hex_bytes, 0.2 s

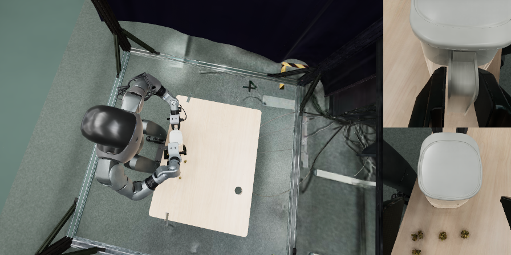R -89 876 71, -4 72 69, 100 1 5, 82. L -96 948 173, 2 53 -85, -100 -2 -4, 20. Camera 1043, 0 98 20, 100 0 0

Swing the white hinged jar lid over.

7FE8007FD8008008000008057FF7FF7FF80080BFFF
